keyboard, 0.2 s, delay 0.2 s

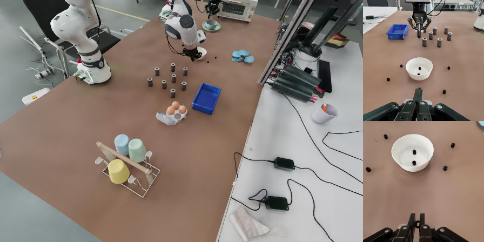R 121 665 1000, 22 86 47, 91 -2 -41, 11. L 254 568 1425, -32 50 -81, -93 0 37, 0. Camera 769, 5 82 58, 100 -6 0

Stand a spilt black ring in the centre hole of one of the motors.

R> a6 f13 s8 x11
